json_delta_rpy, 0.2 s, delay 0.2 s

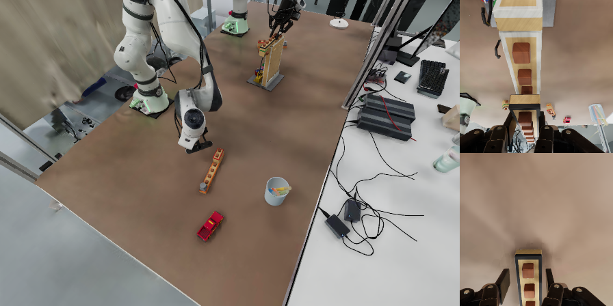R 343 -638 27, -40 30 -87, -60 -80 0, 49. L 488 -17 299, -6 -71 -71, 100 -9 0, 31. Camera 850 -1135 850, -29 50 -82, 87 49 -1

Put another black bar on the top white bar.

{"right": {"position": {"x": 0.1, "y": -0.4, "z": -0.2}}, "left": {"grip": 0.00}}
